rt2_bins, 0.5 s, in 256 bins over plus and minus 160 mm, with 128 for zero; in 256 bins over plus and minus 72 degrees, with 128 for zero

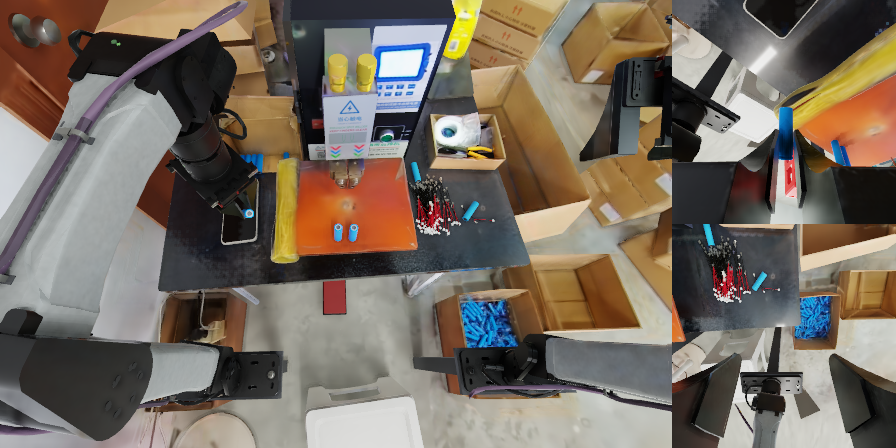R 271 -316 313, 47 0 -88, 0 -100 0, 87. L 250 213 200, 7 7 -99, 72 -70 1, 14. Camera 28 70 642, 40 -1 -92, -2 -100 1

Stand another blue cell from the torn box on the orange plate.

0 128 128 128 128 128 128 0 131 65 112 93 152 167 255
